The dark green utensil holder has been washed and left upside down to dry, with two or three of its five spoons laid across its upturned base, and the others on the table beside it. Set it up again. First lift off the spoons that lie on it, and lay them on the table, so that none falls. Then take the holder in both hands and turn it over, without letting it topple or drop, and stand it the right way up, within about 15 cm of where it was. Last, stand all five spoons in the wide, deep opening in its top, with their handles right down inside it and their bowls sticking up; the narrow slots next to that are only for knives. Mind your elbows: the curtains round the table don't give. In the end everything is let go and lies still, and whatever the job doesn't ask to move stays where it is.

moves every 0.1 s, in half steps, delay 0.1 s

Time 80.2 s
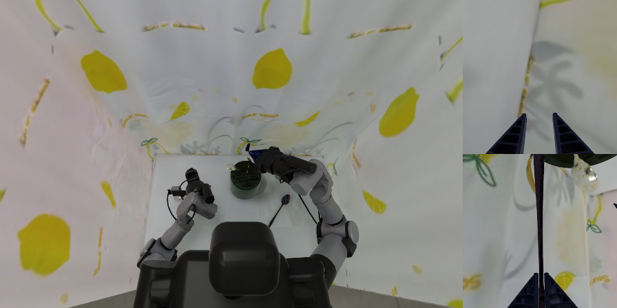C566 R520738357441558555435506424008e598738274 L452788353472568567476427564027e430762258

R490492499513502521493 L478548473467502484500
R494496498513504521493 L476546471469504484500
R494496500515504521493 L476546471471504482500
R496496500515504521493 L474548470473506480500
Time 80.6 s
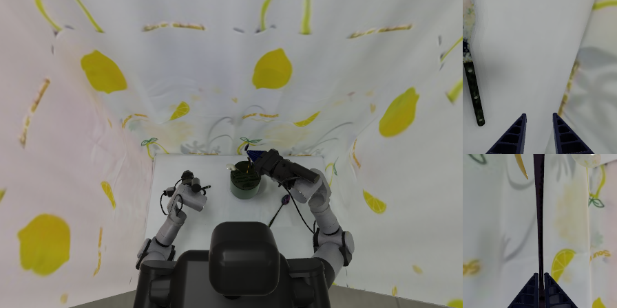C566 R518737358434542562433503426008e596746266 L449798347485585550471448580027e427761259

R498496498513504521493 L476550469473506478500e464488496
R500498498511504519493 L476546471475506480500e464488498
R500498500509504517493 L479538477479506483500
R500498500509502513493 L483532481483504485500
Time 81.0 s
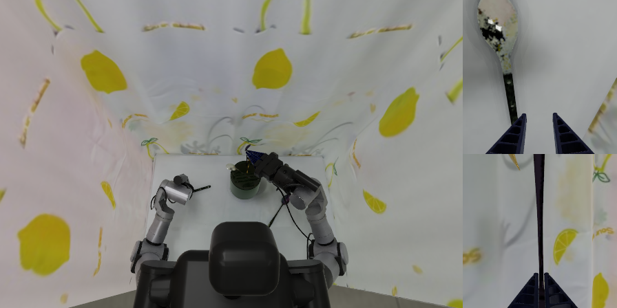C566 R517737357431527567431500428008e593753257 L447808341501594534470468590027e422760258

R502500500504502508493 L487518491492500493500
L490514493494500494500
L493516490492502493500e480490501
L489518489492502493500e476488501
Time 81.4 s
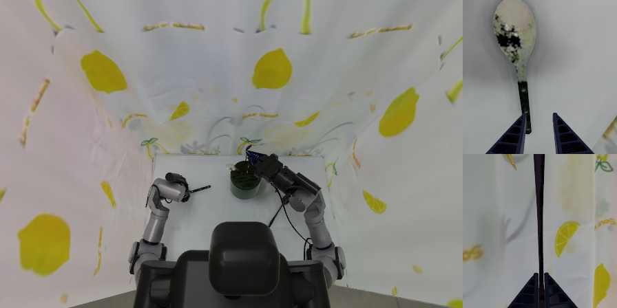C566 R518737357430524568430499429008e591755255 L446811339508596527469477592027e420759258

L490514493494502494500
L494512492496502494500
L492510495496502496500
L492510495494502496500
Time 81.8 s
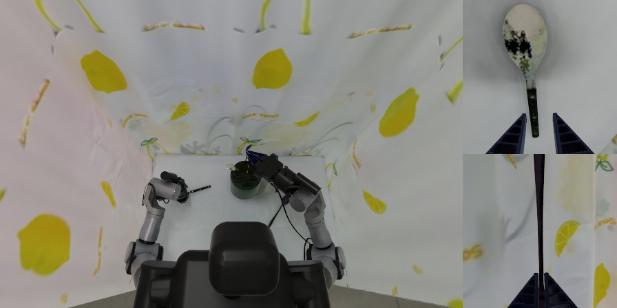C566 R518737357431524568430499429008e591755255 L445814337513596523470481594027e417757258

L492510495496502496500
L494506496498500496500e484490501
L494504498e484492501
L494502498
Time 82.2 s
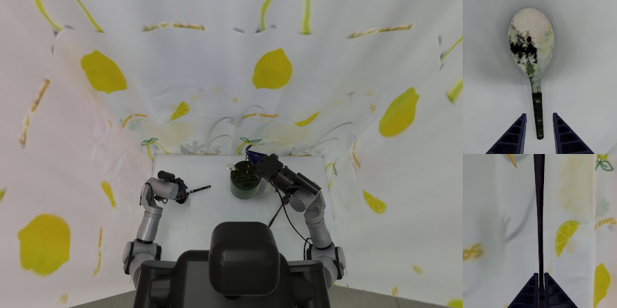C566 R518737357431524568430499429008e591755254 L444815336516596521470484594027e416757258

hold
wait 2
R498530502498502500493 L496512500
R498560504496506500493 L496526500
R498568502494506500493 L496528498498498502500
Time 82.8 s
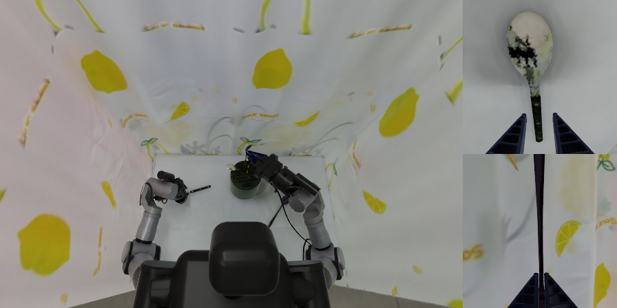C566 R518741358432524569428499430008e590756253 L443817337515596522470484594027e416756258

R500566500494506500493 L500528498
R504574502496508498493 L500530500500496500500
R504568500496506498493 L498528500
R490564497494506492493 L500520498
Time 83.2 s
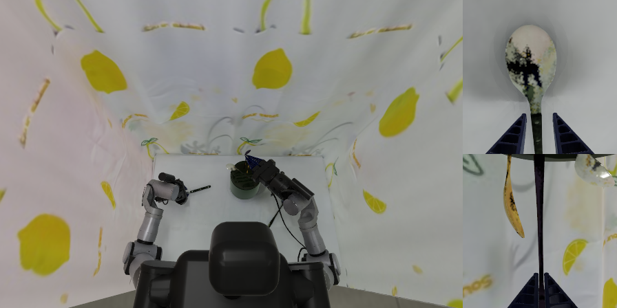C566 R518754358435525572425498433008e586760247 L443823337514597522468484593027e417757258

R478562493493506486493 L502512498
R471554490493504486493 L504510500
R477542491493502490493 L502510500
R488534495494500496493 L502508500
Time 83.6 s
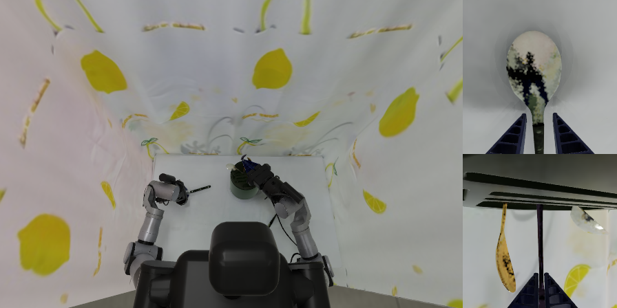C566 R514764358441533573423503437008e581762245 L443825337514597521468484593027e417758257

R498534498492500500493 L504504500
R502530500492500500493 L504504500
R500524500 L502504500
R500520500496500500493 L502504500
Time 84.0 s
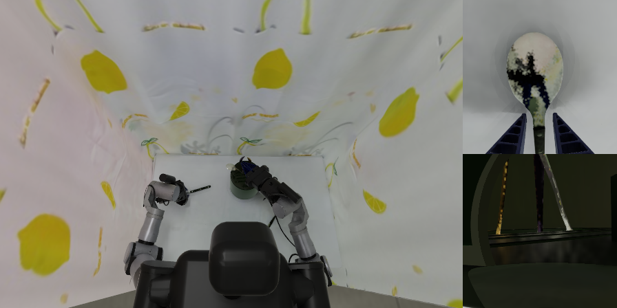C566 R514769358441536572423500436008e580763245 L443825337514597521468484593027e417758257

R500518502 L502504500
R500518500496500500493 L502504500
R500516500e510496505 L502504500
R500516500496500500493e512494507 L504504500
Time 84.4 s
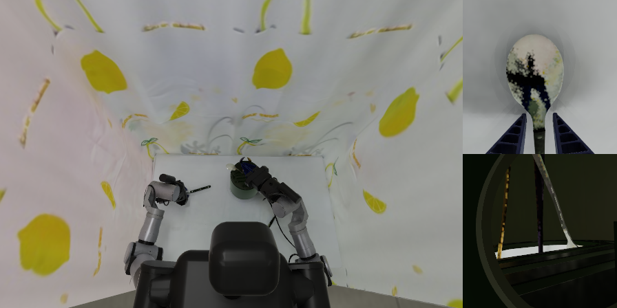C566 R514771358441537572423499437008e580762245 L443826337514597521468484593027e418758257

R500512500
R500508500
hold
hold
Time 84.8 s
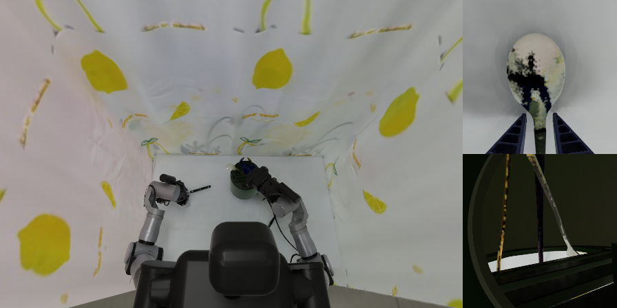C566 R514773358441538571422498437008e581762245 L443826337514597521468484593027e418758257

hold
hold
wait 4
R500498500498500500514 L500500500500500500473
R500498500498500500513 L500502500500500500473
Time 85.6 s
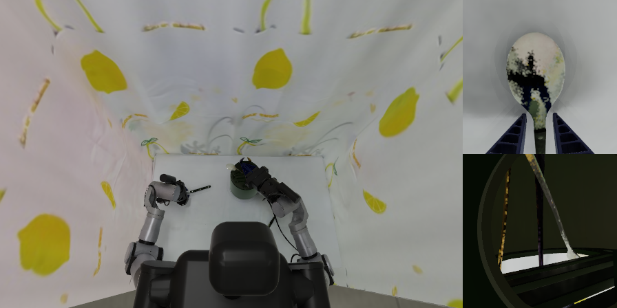C566 R514773358441538571423497437010e581762246 L443826337514597521468484593015e418758257

R500498500500500500510 L498500500500500500486
R500498500 L498498500500500500486
R515488481500498498500 L500498500500500500486
R530480460
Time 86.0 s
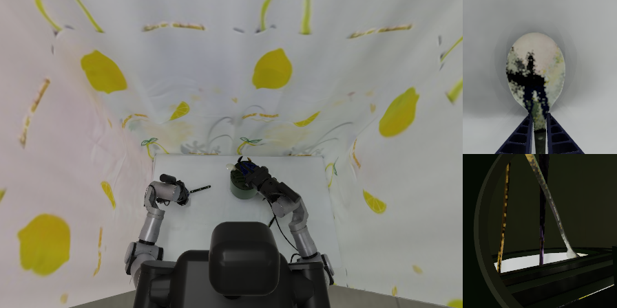C566 R515772357440538571423498436020e583761245 L443826337515597521468484593015e418758258

R533482458498496496500 L500468506500502500490
R526488460496492494500 L503440512502504500490
R518490473496494494500 L501438520506504500490
R518492473496492494500 L508446528508508500490
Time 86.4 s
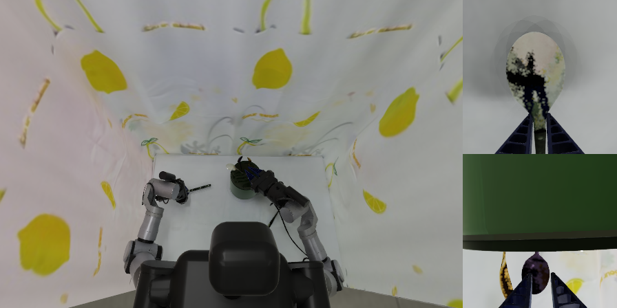C566 R520769349439542567426499433020e591758241 L444818338515596522471484594015e417756260

R520492471496488494500 L512444539510514499490
R522496473496488492500 L513442545510514499490
R522498475496488492500 L513448547510516499490
R524500472496486492500 L517452551512518499490
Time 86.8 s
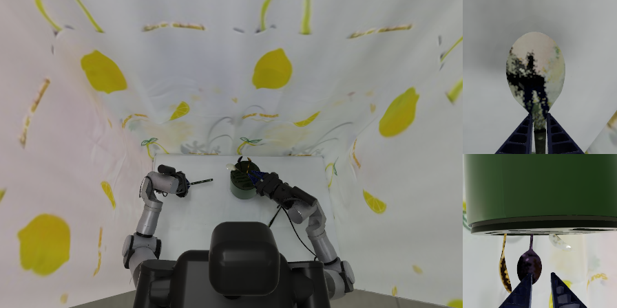C566 R524767344435546560432500427020e598753241 L448808346519595526481478596015e416753266

R526500472495486490500 L517452555514518499490
R519502483498492494500 L510468535510512499490
R521504485500490494500 L512468531510512499490
R527508476498486494500 L519458541512518499490
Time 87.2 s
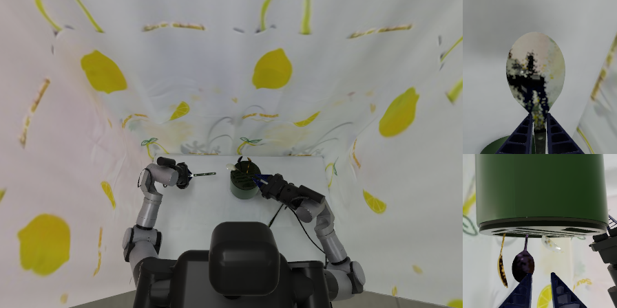C566 R527767339432550554439502421020e604748240 L451800354523592531491471595015e417749272

R535512476498486492500 L523446551516520499490
R535516476498484492500 L523448547516520501490
R537518478500482492500 L527446542518520501490
R533518484500486492500 L524450539516518499490
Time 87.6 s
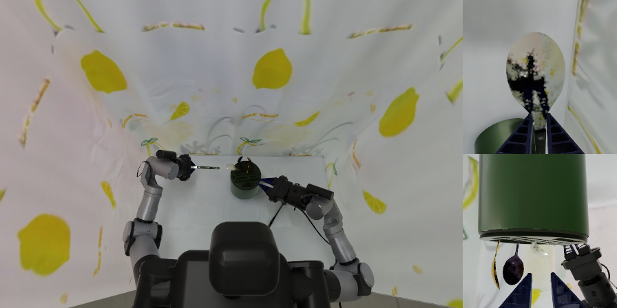C566 R534769334428554545450506413020e608744240 L457790364528588538506459591015e418746277

R531524484500486492500 L524450535516520499490
R531526482502482492500 L526444534520520501490
R529522488500486494500 L524452529518516501490
R528524492502486494500 L527450522518518501490
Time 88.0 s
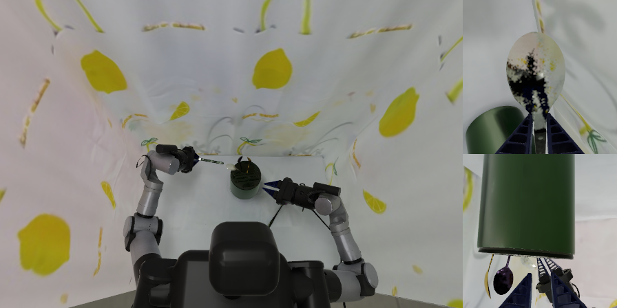C566 R539773330427557537461509408020e610742241 L462780370534583544518449584015e419742281

R529530490503482492500 L531442522520522501490
R524526493502486494500 L525452518518516499490
R522526493502486492500 L525452512520516501490
R523534491501480490500 L533444508524522503490
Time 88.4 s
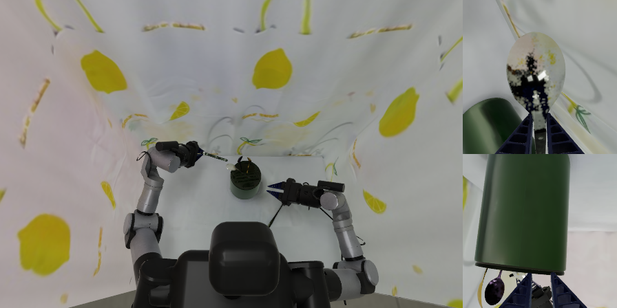C566 R544779329426560530473514405020e610741243 L468771373540577549529438573015e419741283

R520526495502486494500 L524454507518516501490
R520526497502488492500 L526456504518514501490
R522534493503480490500 L534446502524520503490
R516524495502486492500 L526460500518514503490
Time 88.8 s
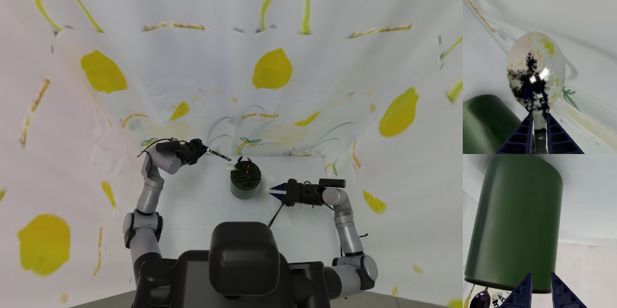C566 R549785327427564522487518403020e610740247 L475761374546570554539429558015e419740283

R516522497502488492500 L526462496520514503490e506508498
R520532493503480488500 L534452492526518504490
R524538495503478486500 L543448485530520506490
R524536495503478486500 L543452483533520508490
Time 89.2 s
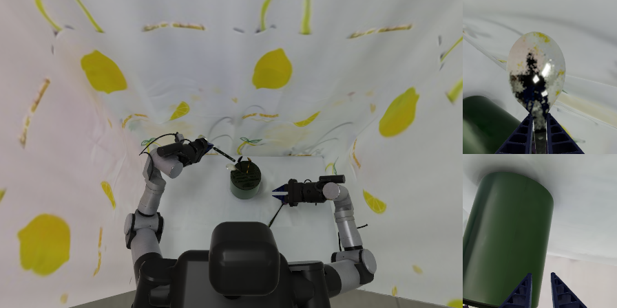C566 R552791326429569515501521402020e610740252 L482752373551562560548422540015e419742282

R522534495503480486500 L545460479533520508490
R520532495503480486500 L543464479533518510490
R520530495503478486500 L543470477531518512490
R520528495503478484500 L543472477531516512490
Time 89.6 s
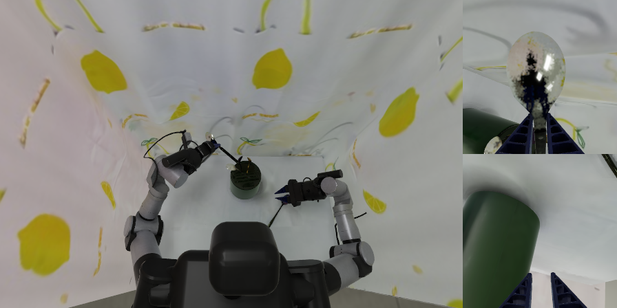C566 R556797325435576507518524405020e608738258 L490744369555551566558420514015e419744280

R518526495503478484500 L539480478531514514490
R516524495503478484500 L539484476533514516490
R516524495503478484500 L537488476531512518490
R516522493503478484500 L536492474531512518490
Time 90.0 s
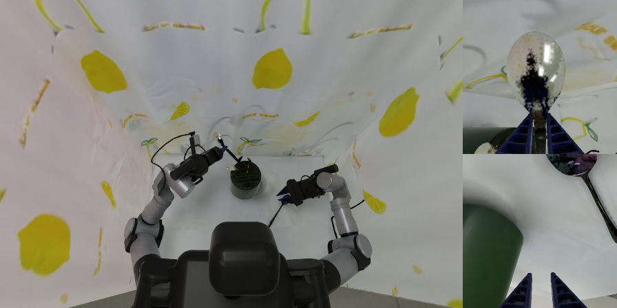C566 R560803324444583500536524410020e607737264 L497741365555542572567427491015e419746278

R514520493501480484500 L537494476529510520490e513518487
R514520493501480484500 L535498476527508522490e515518489
R514520493501478484500 L533498476527508522490
R511520491501478484500 L531500476528508524490
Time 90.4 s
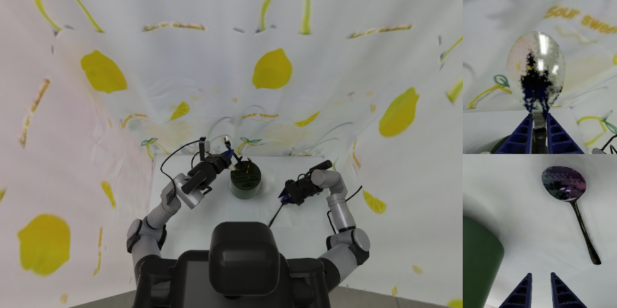C566 R564807323455589493552520417020e605735268 L504740361553535577577443472015e421749276

R510520493501478484500 L529502476528508524490
R507520492499478484500 L529502476526508526490
R507518492499480484500 L527502476524506527490
R509518491499480484500 L525498478524504525490
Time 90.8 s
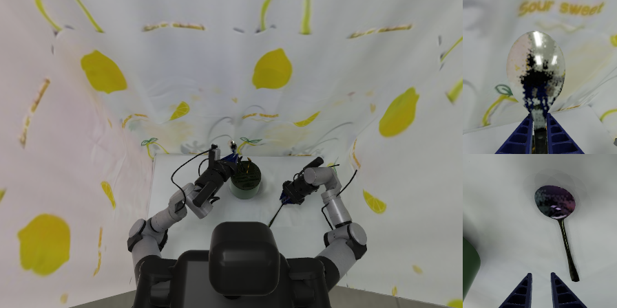C566 R566811322468594488566513426020e603735272 L508740357550530581585466460015e422750275

R504510494499486490500 L517500485515504515490
R502508496499488490500 L515500487511504515490
R506512496499488488500 L511498489515502519490
R502510494499488490500 L513498487513504517490
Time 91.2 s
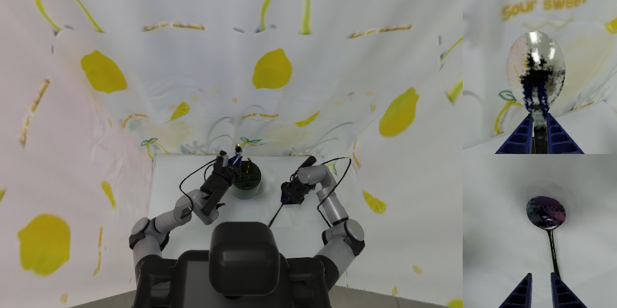C566 R568813321477596486574507433020e602734274 L511740355548527584588482456015e424750276

R500506494500492494500e501488510 L509500489507504510490
R500506496500490494500e501488510 L508496494509502509490
R508508498499488490500 L506498494513502515490
R506510496499488490500 L509500489513504517490
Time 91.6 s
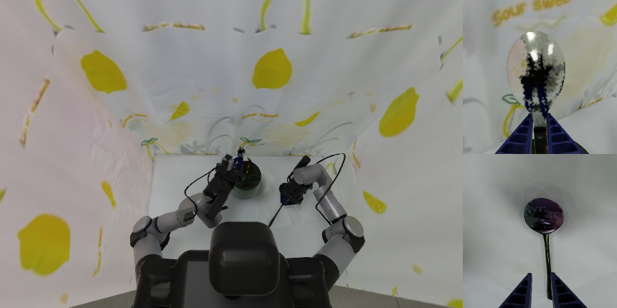C566 R568815321484597484579503438020e601733276 L513741353547526585588494453015e425750277

R504510496500490492500 L509500489509502515490
R502506496500494496500 L504498496504500508490e508504500
L504496498e506506496
hold
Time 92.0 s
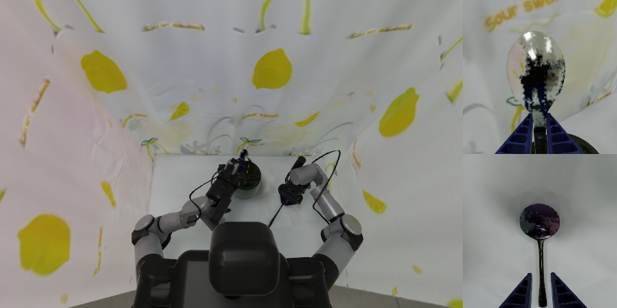C566 R569816320488598484581501442020e600733277 L514741352546525585588502452015e426750277

hold
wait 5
R498522498 L498528502498500498490
R496544494 L496558504498500496490
R497558490 L490582505494500496490
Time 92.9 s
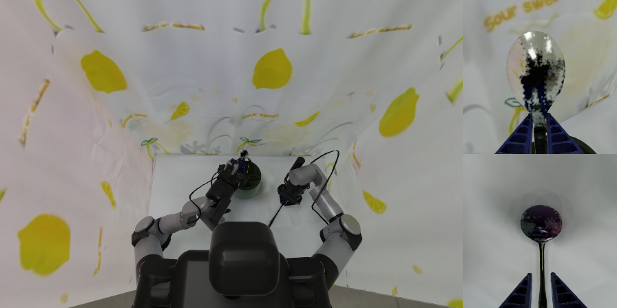C566 R568820320488598484582501443020e599734277 L514745352547524585588499452015e425752274

R500536494 L492556502
R502516498 L492554502
R502508502 L496562500498500498490
R500508502 L494576498
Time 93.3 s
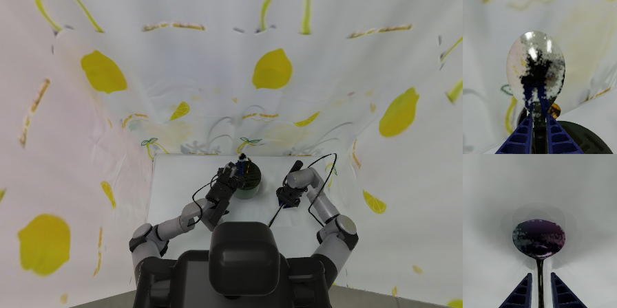C566 R568825319488598483582500442020e597737276 L513757352548525584587497452015e423755268

R500508502 L494556500
R500508500 L496546500496498498490e505514476
R500506502 L498538502494498496490e507514478
R500504500 L496534502494500496490
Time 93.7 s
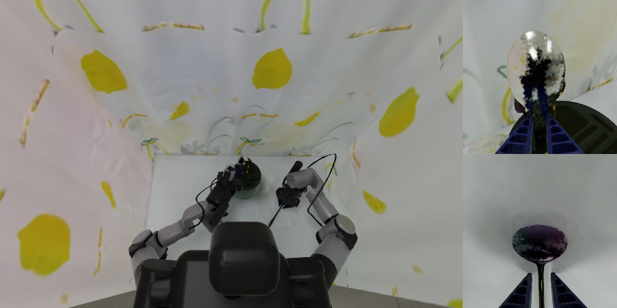C566 R568827319488598483582500442020e597737276 L513766353547526584588494452015e423758263

R502504502 L496526502
L496524502
R502504502 L496520502496498500490
R502504502 L498518500
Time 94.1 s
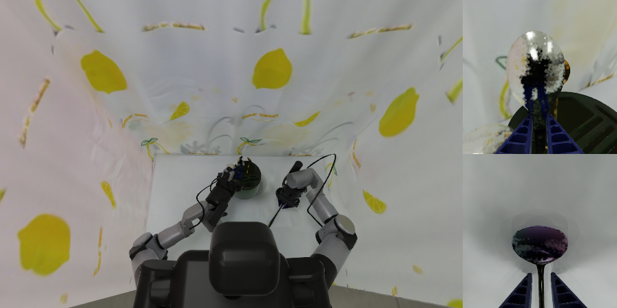C566 R568827319488598483582500442020e597737276 L512770353548527584588493452015e423759261

R502504502 L500516500498500498490
R502506502 L500516500
R502506502 L498516500498500498490
R502506500 L500512500
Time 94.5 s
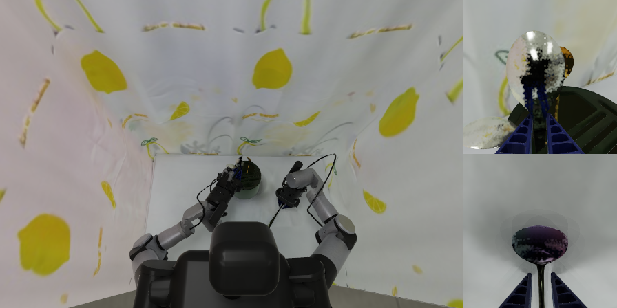C566 R568827319488598483582500442020e597737276 L512772353548527583587491452015e423759260

R502506500 L498508502
R502506502
R502506502
R502506500
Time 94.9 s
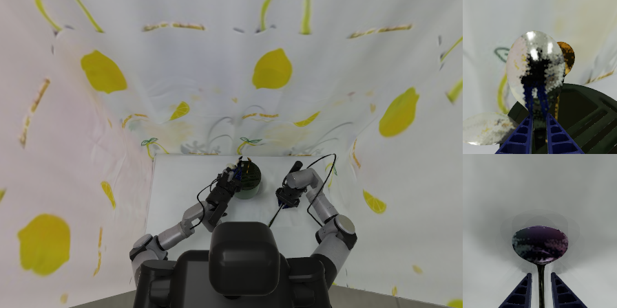C566 R568827319488598483582500442020e597737276 L512773353548527583587491452015e423759260

R502506500
R502506502
R502506500
R502506500
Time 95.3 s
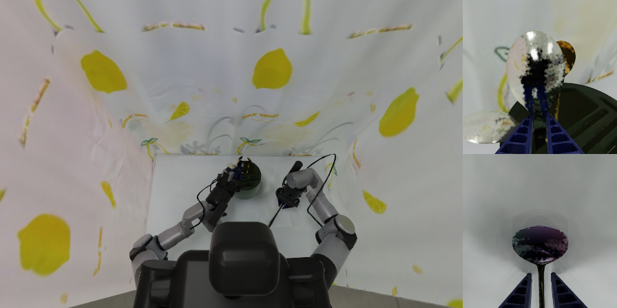C566 R568827319488598483582500442020e597737276 L512773353548528583587491452015e423759260

R502506500
R502506500
R502506500
R502506500
R502506500
R502506500500502500481 L500498500500500500514
R502506500500502500480 L500498500500500500512
R502500500500502500490 L500498498500500500510
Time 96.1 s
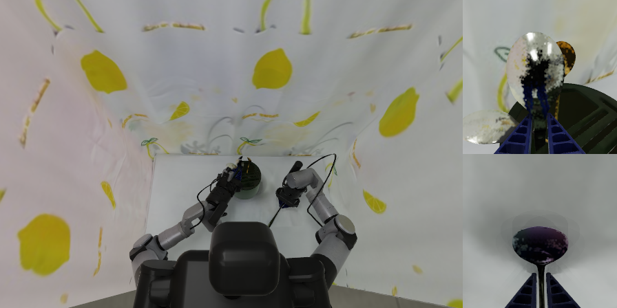C566 R568827319488598483582501442011e597737276 L512773353548528583587491452025e423759260

R502500500500502500490
R502500500500500500490 L487490479
L471484460498498502500
R500470502 L468476468496494502500
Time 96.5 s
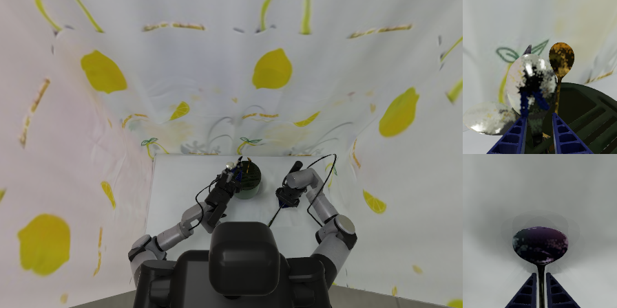C566 R568827319487598483582501442011e598737276 L509772350547528584588491453026e421759259

R496440504502498502490 L473468482494492502500
R495440510506498504490 L480470493496494500500
R487442517508494507490 L480470503496492502500
R481438517511492511490 L475470510492486504500
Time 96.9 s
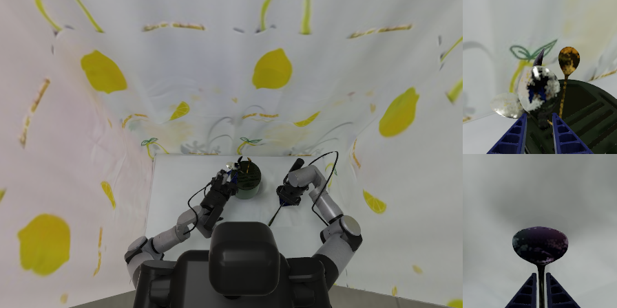C566 R566816320485598485583504444011e601733275 L504767348541533585591490459026e420758259

R483442521511492511490 L483464509494488502500
R479444521513490513490 L483472509492488500500
R474440526515488515490 L479478511490486503500
R474442528517490515490 L481478513492486502500
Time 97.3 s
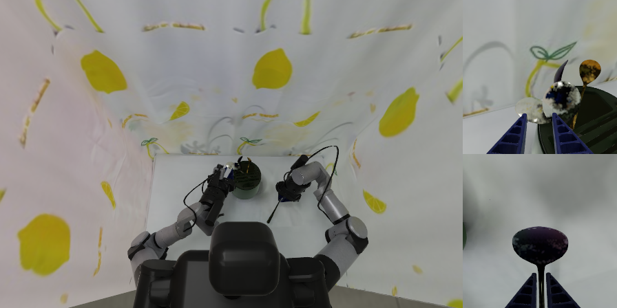C566 R561804324476597492586517452011e604730275 L498762350531540586595490470026e423757264

R474442528517490515490 L483488509490488503500
R472438526519488517490 L480500505488486503500
R474442526517490515490 L480502505490486503500e527504510
R475442524517490513490 L480514503490486503500
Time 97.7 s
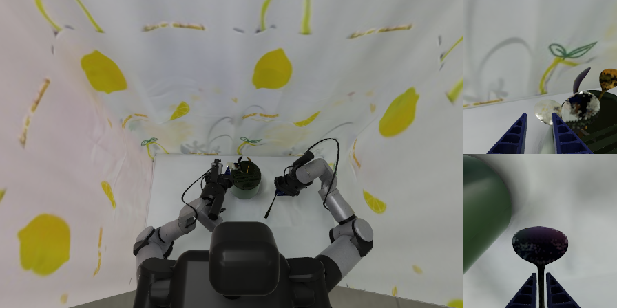C566 R555792328466594501587532461011e607727274 L494761352522547586598490481026e428757268

R472436526519488515490 L478524501488486505500
R474438528519488515490 L480528499486488503500
R474438528519490513490 L482532495488488503500
R472434528521490513490 L480542493486486503500
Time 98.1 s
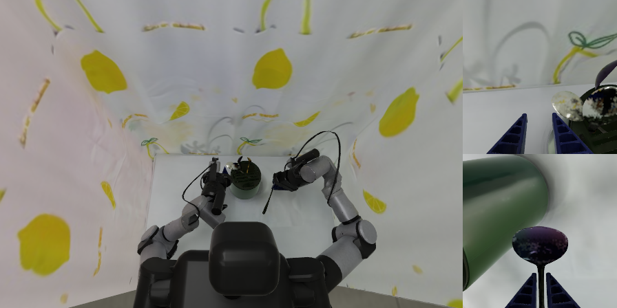C566 R550781333456590509586544473011e608725273 L490766352513554583599491491026e432758268

R474436526521488511490 L483546491486488503500
R475436524521488511490 L490526495492494502500
R472432526523488511490 L498510496
R475438524521490509490
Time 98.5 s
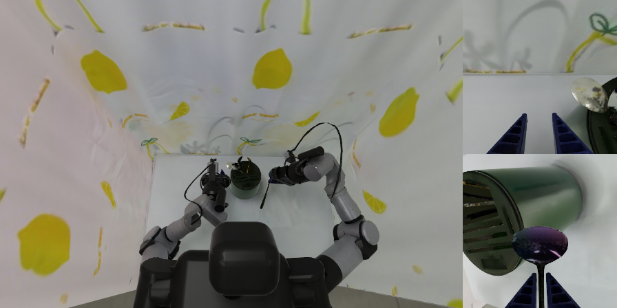C566 R544768337448584517584554488011e609723274 L487771351507559580600492497026e433758268

R473438524523488509490 Le493494508
R472436526527488508490 Le491492509
R475448522522490507490
R475450522524490505490
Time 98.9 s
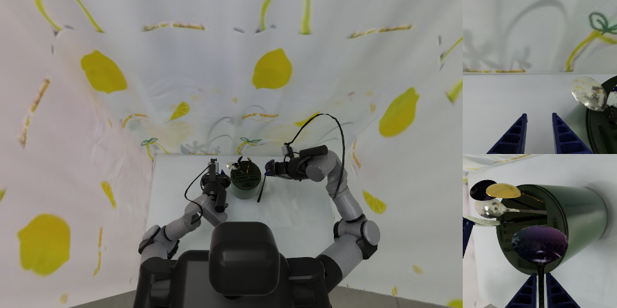C566 R538757341443578525581558504011e609722275 L487772351507559580600492497026e432758269

R470442528532488504490
R468442528536488504490
R470452526536490502490
R483474513522496501490
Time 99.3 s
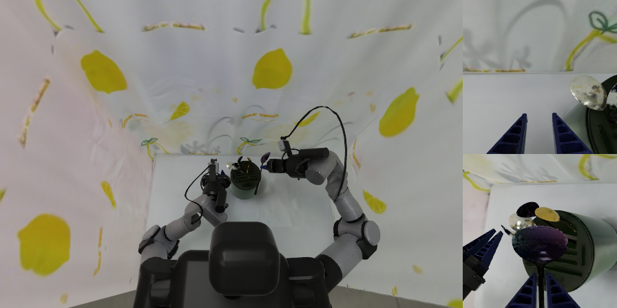C566 R533747347439569538579556525011e609722274 L487772350507559580600492497026e432758269

R485478511522496501490
R483476517530496500490
R485482511520496501490
R486486507522496499490
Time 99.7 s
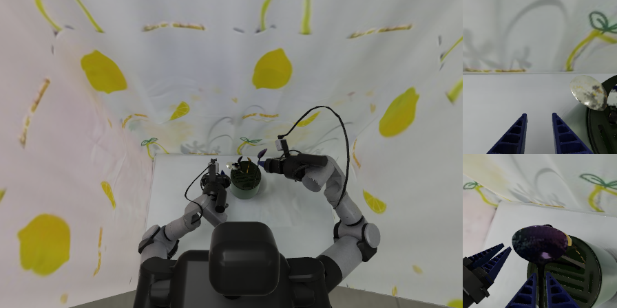C566 R530743349438563547578551535011e609724273 L487772350507559580600492497026e432758269

R489484513528498496490
R488488507522498499490
R490490507522500499490
R493490508526500496490 Le492494506
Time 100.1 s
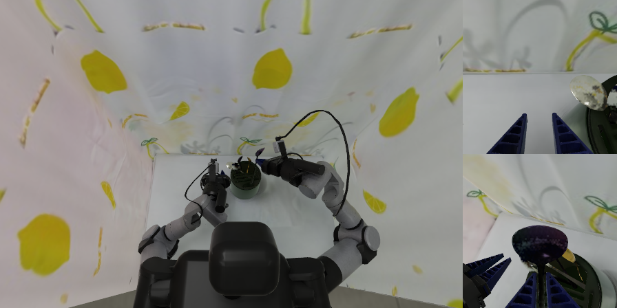C566 R528741352439555557579542544011e610727270 L487772350507559580600492497026e432757269

R490492503522498497490 Le493494508
R492492504526500496490
R492492506534500494490
R490494503536500494490
